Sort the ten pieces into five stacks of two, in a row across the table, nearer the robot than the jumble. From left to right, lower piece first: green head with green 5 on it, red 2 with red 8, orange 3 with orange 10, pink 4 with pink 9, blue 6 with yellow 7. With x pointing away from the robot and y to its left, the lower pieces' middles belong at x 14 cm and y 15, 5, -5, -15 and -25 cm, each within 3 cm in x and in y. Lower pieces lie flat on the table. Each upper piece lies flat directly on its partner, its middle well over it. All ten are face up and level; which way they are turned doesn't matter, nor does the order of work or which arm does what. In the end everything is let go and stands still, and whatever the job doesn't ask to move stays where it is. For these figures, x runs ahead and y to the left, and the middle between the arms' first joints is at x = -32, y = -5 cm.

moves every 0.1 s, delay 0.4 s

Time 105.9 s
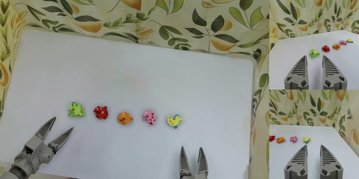C574 R553792273505549587600500495059e525733118 L432794296542554573587501450071e375736153

hold
hold
hold
hold
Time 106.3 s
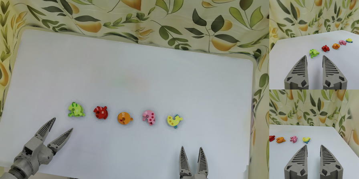C574 R553792273505549587600500495059e525733118 L432794296542554573587501450071e375736152

hold
hold
hold
hold
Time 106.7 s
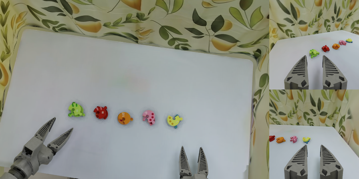C574 R553792273505549587600500495059e525733118 L432794296542554573586501450071e375736152

hold
hold
hold
hold
